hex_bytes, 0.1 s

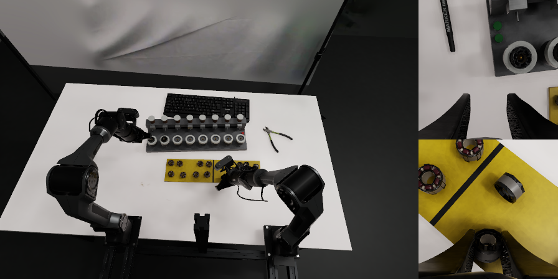R 92 960 372, -29 89 35, 80 2 60, 24. L -290 844 490, 3 97 25, 100 0 -10, 34. Camera 983, 2 86 50, 100 -2 0

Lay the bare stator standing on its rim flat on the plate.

80680F7FE7EE83E7FDE20800800800800800800AB4
